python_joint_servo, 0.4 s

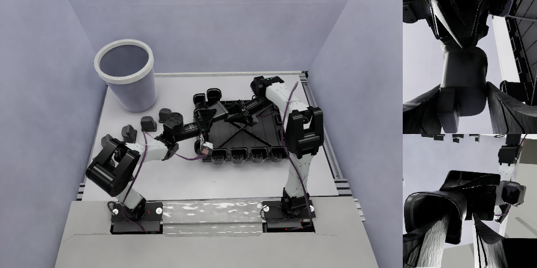R joints 13 118 98 -77 -63 80, 329 -58 212, -25 84 -47, -95 -30 -3, 30. L joints -36 91 38 48 35 91, 332 -11 218, 33 -94 -7, -6 6 -100, 49. Camera -169 45 960, 49 0 -87, -2 -100 -1
right.servo_j([0.225, 2.056, 1.715, -1.347, -1.092, 1.389])
right.gripper.move(0.030)
left.servo_j([-0.622, 1.597, 0.671, 0.834, 0.617, 1.593])
left.gripper.move(0.049)

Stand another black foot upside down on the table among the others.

right.servo_j([0.191, 2.151, 1.947, -1.401, -0.811, 1.148])
left.servo_j([-0.483, 1.178, 0.602, 0.133, 0.535, 1.469])
left.gripper.move(0.006)
